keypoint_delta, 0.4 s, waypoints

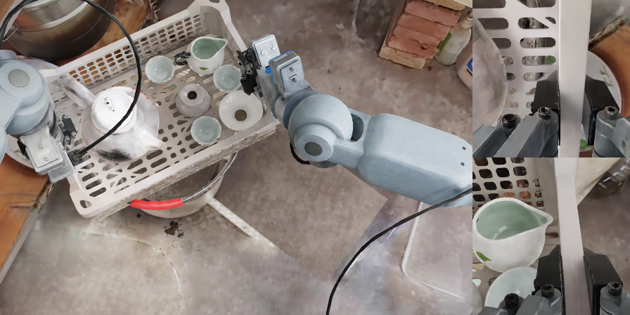R 12 1070 535, -38 59 71, 89 1 46, 13. L -309 1080 345, -4 100 6, -89 -1 -46, 13. Camera 1444, 0 95 30, 100 0 0

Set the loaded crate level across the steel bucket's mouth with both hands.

R500505503473499485531498516 L502505503474500485532498516
